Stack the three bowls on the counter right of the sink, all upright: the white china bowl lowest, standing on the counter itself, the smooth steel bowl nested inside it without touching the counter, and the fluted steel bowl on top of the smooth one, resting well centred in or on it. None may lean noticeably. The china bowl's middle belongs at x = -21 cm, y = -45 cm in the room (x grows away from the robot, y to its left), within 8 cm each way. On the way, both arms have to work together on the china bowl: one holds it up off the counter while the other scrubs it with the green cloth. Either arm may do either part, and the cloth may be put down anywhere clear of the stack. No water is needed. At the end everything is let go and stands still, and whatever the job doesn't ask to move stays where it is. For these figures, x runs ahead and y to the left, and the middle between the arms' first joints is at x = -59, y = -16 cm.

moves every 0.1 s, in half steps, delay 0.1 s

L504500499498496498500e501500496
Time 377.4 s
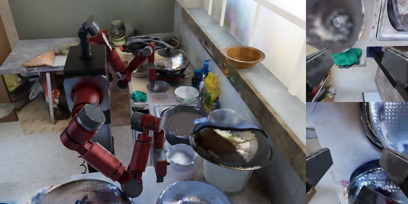C534 R508741459501600502515501401078e482723428 L501751673499600497513498401078e455729671

L519504493497484494500e502502488
L538506485493468489500e503502476
L551508481490454485500e505502462
L563510478488442482500e504504452
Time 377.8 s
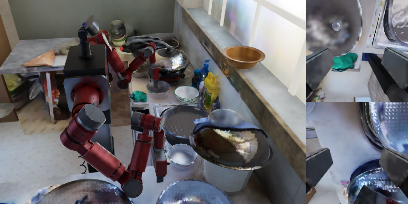C534 R508741459501600502515501401078e482723428 L507752671507600494531493405078e455729667

L567510479486434482500e505502446
L569510483484430482500e504500440
L568510487482428481500e503496436
L564510491482428483500e501494434
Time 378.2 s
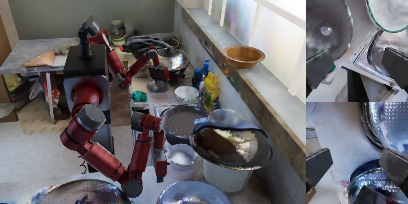C534 R508741459501600502515501401078e482723428 L523754669525596493572476435078e456730655

L555512493484432484500e501492436
L547512496484436486500e498490437
L539512497485442488500e498488441
L531508498487452488500e497488449
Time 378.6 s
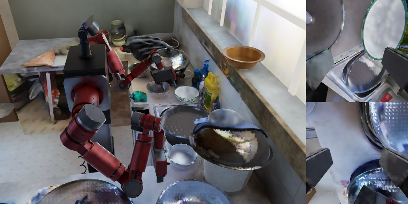C534 R508741459501600502515501401078e482723428 L535756670540592499590461484078e456728642

L521508495489462490500e497488459
L515508496493472495500e498490469
L509506495496486497500e500494482
L503500496e499498494
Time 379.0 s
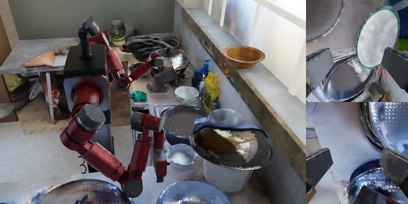C534 R508741459501600502515501401078e482723428 L539758670545589505589455510078e456726634

hold
hold
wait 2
L506512501500500500462
L512522500500500500462
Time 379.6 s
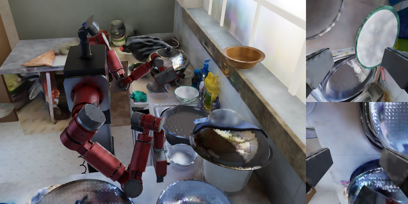C534 R508741459501600502515501401078e482723428 L540758670545589505588455511070e455726634

L510526499500498502479
L510526499500498500495e493514525
L512524500e492518529
L505520505
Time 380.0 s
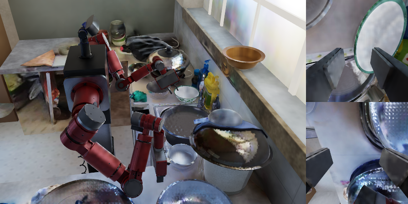C534 R508741459501600502515501401078e482723428 L543763669545589505588454512041e454727636

L506518501
L510522499
L510524499
L510526499
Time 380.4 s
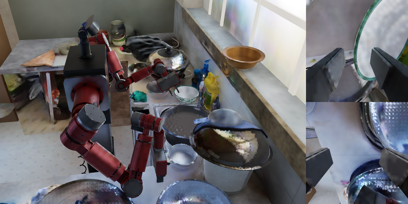C534 R508741459501600502515501401078e482723428 L545768669545589505588454512040e454729639

L512526500e499506522
L508518501e499506520
L501508504502500502460
L500502502500500502460
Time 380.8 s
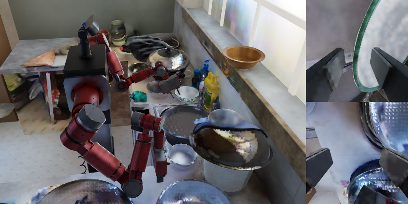C534 R508741459501600502515501401078e482723428 L547772669545589505588455512032e453730641

L500498500500500500477
L500498500500500500492
L500500500500500500492
L500500500500500500492
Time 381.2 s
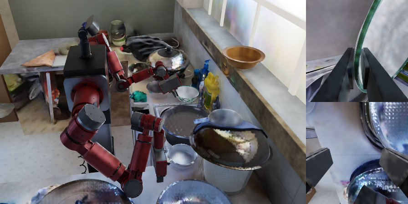C534 R508741459501600502515501401078e482723428 L546772669544589505589455512009e453730641

L464470495
L429440490
L421432485
L421432485
L459462490e485510494
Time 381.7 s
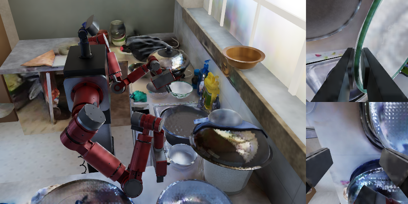C534 R508741459501600502515501401078e482723428 L532760668544590505589456512009e449731635

L495492495e493508509
hold
hold
hold
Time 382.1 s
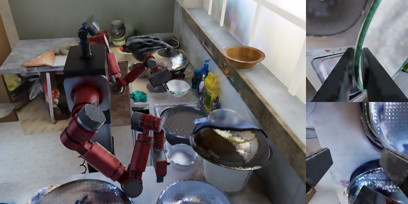C534 R508741459501600502515501401078e482723428 L529757667544589505589455512009e448732635

L504500472500514500492e496502499
L513504403500548500492e492506497
L510506326500584500492e487510494
L484508278500606500492e483512492
L452510273498610498492e481512489
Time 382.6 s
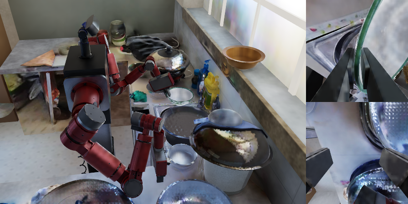C534 R508741459501600502515501401078e482723428 L530758639542589484584455470009e446733634

L435508310498594498492e483510490
L449506384500558500492e489504492
L480502457500522500492e497502495
L497500494
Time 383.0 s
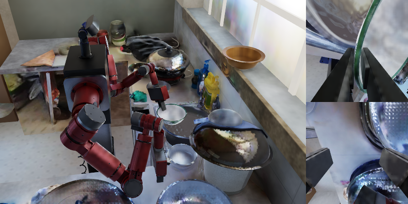C534 R508741459501600502515501401078e482723428 L520759605527589463555454430009e444735632

hold
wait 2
R506504517504502501500e503502508
R521512565512510502500e512506534
R538520624522518503500e519510569
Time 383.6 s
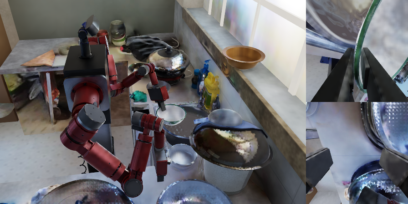C534 R510742463501600504513504401078e482724431 L520759605527589463554454429009e444735632

R549524674527524506500e523510600
R549522717529528506500e521506624
R542516738528528504500e514498637
R529510744526526502500e503490642
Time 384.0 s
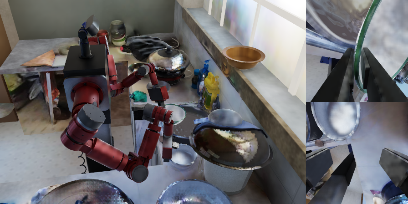C534 R521746503501597525491525403078e486725452 L520759605527589463554454429009e444735632

R514500740523522497500e491482640
R499492716519518494500e483476627
R487486684517514494500e478474606
R485486637511510493500e479478580
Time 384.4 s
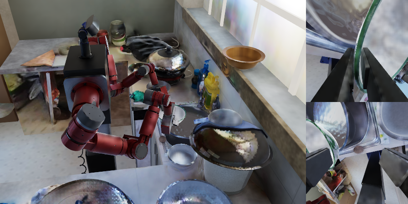C534 R525746551510591540475541412078e484722478 L520759605527589463554454429009e444735632

R487488579507504495500e486484546
R492494529e494494517
R497500506
hold
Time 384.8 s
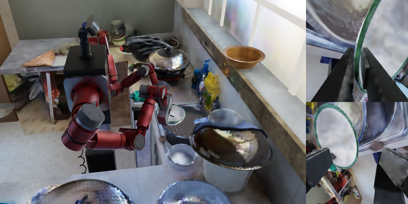C534 R523744565514589543474546415078e482719488 L520759605527589463554454429009e444735632

hold
hold
R501510504500500500460
R503522510500500500460
R503526510498500500469
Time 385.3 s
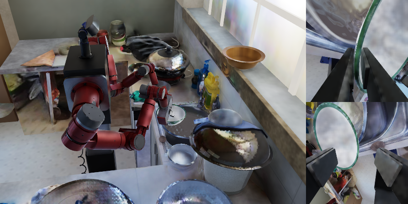C534 R523746566514589544474546415051e481719488 L520759605527589463554454429009e444735633

R503526510498500502488 Le503506521
R503524510500498502495 Le505506525
R501514506 L499500504
R501516506e507500491
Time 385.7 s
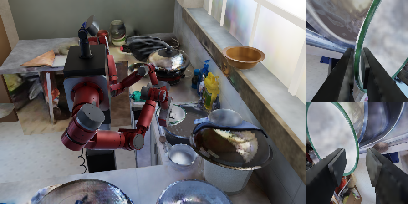C534 R524751569513589543474545415031e481719489 L520759605527589463554454429009e444735635

R503522510e507498491
R505526507
R503524508
R503526508 Le504504519
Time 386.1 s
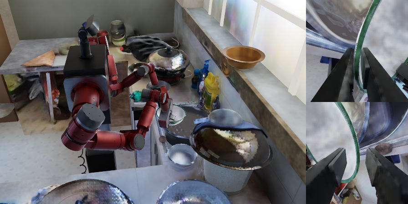C534 R525755571513589543474545415031e481719488 L519759605527589463554454429009e444736635

R501516506 Le504504519
R500506502498500500469
R502504502500500500469
R500502502500500500486e507498493
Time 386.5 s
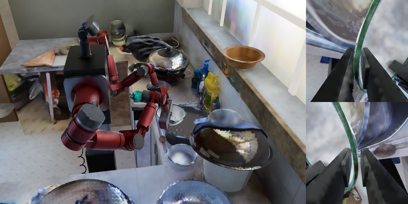C534 R525758572513589543473545415011e480719489 L519759605527589463554454429009e445736637

R500502500500498498492e507498493
R502500498500498498493
R500500500500498500493
L500498500500500500528
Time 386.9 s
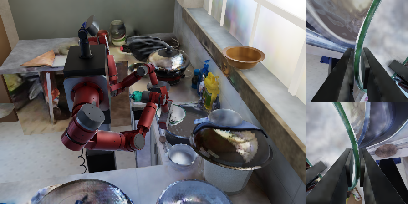C534 R525759572513589543473545415008e481719488 L519759605527589463554454429009e445736637

L500496502500500500528
L497488506500500500540
L493480509500500500540
L492476511500500500526
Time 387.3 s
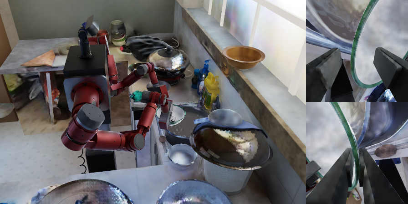C534 R525759572513589543474545415007e481719488 L519757606527589463554454429062e445736637

L493476509500500500506
L493476509
L493476509
Re509496493 L493476509
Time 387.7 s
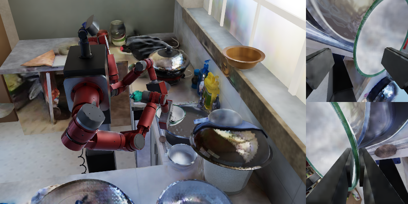C534 R525759572513589543474545415007e481719488 L517752608527589463554454429077e447734637

Re509496493 L495484505
R495476463 L478458529513500510500
R485450433 L458428555526500520500
R492470458 L484446530513500508500
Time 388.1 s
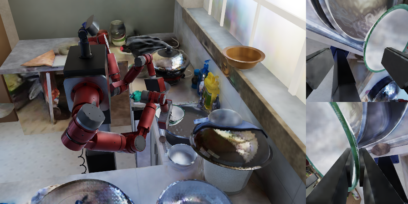C534 R524755567513589543474545414007e482720485 L512745613521593470557463426077e451731636

R499494492 L501482504
Le503502510
Le503502510
hold
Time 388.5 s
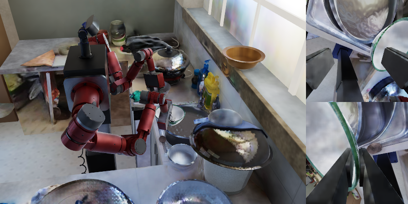C534 R523752564513589543474545415007e483721482 L511740615519594472558466426077e456728636

hold
hold
hold
hold
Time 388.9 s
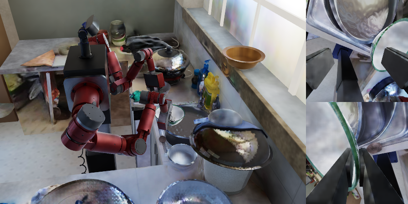C534 R523753564513589543474545415007e483721482 L511740615519594472557466425077e456728637

L497512510502502502500e497506510
L485542538503506508500e486520532
L469576577502510514500e470536560
L451598610501512520500e454544587
L433606638501512522500e437546608
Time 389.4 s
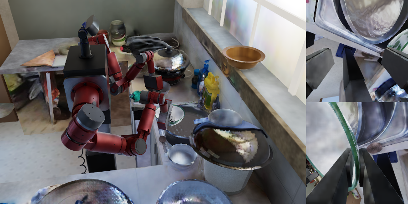C534 R523753564513589543474545415007e483721482 L506752627510595472555471421077e451733646

L420598661500512518500e423538623
L410578671500512514500e414526630
L406552673501510508500e410508627
L413526662502510502500e411494617
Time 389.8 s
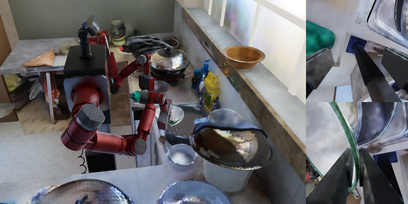C534 R523753564513589543474545415007e483721482 L489770659496595470548476416077e436739671

L424502643504512499500e423480603
L439488619505512495500e436474584
L458482589505508495500e451476564
L477486553505504497500e473484537
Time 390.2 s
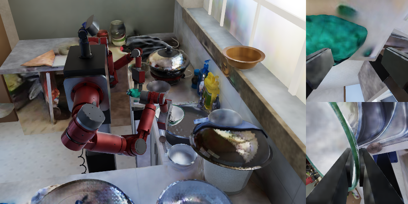C534 R523753564513589543474545415007e483721482 L474770687496596472540475412077e421736691

L491494521e490494513
L497500504
hold
hold
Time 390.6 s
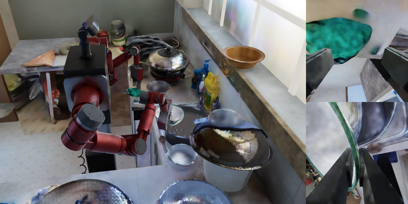C534 R523753564513589543474545415007e483721482 L472769691497596473538476411077e418735695

hold
hold
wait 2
L489502519500496500500e489496509
L465504564500486502500e464486525
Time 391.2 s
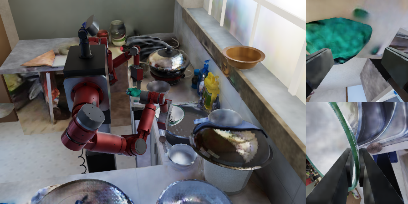C534 R523753564513589543474545415007e483721482 L472769692497596473539476411077e417734695

L449500596500480502500e447478537
L459496579502482500500e457480531
L481498534502492500500e480492511
L495500507
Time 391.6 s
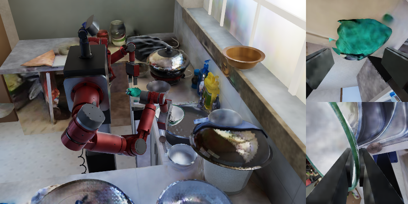C534 R523753564513589543474545415007e483721482 L464769707500596473549476416077e410731700

hold
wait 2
L498510502500498500500
L495524503500496500500
L492530501500494500500
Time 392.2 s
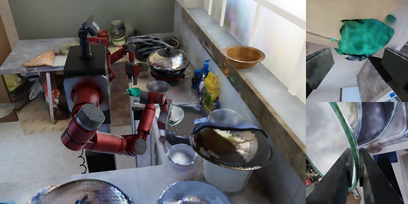C534 R523753564513589543474545415007e483721482 L464770707500596473549476416077e408731700

L492530501
L492530501500496500500
L494526501e497512479
L496514499e506510483
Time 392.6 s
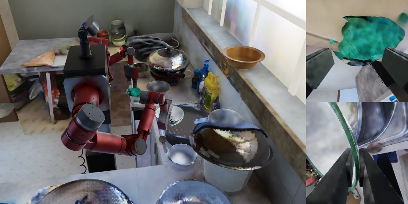C534 R523753564513589543474545415007e483721482 L463777708502596474552477418077e406733698

L501506496
L500504498
L500504498
L500504498
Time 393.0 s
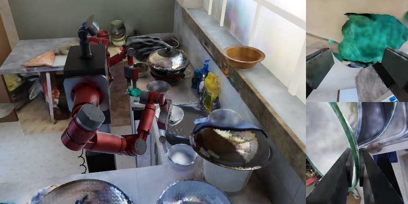C534 R523753564513589543474545415007e483721482 L462778708502596473552476418077e406734696

L500504500
L500504500500498500462
L500504498500498500462e507506491
L498502498500500502479e507504493
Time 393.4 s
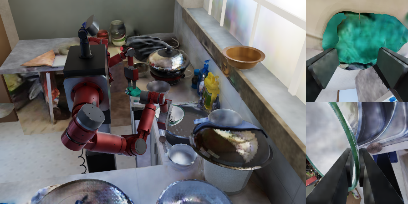C534 R523753564513589543474545415007e483721482 L462779708502596474553477418053e406734695

L500500498498500500495
hold
hold
hold
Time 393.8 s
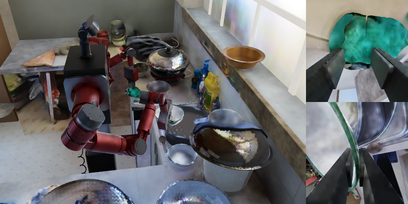C534 R523753564513589543474545415007e483721482 L462779708502596473553476419041e407735694

hold
L500500500500500500460
L500500500500500500460
L500500500500500500466
L500500500500500500467
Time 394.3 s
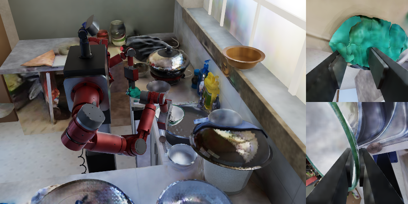C534 R523753564513589543474545415007e483721482 L462779708502596473553476419034e407735694

L500500500500500500467
L505456493
L508410485
L509400481492500511490
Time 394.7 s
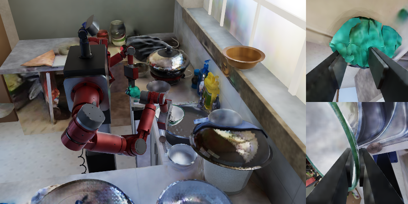C534 R523753564513589543474545415007e483721482 L462773706501596472553476419034e410734696

L499402478484500526490
L499410480484500528490
L497418477482500526490
L502454488490500513490e529474522
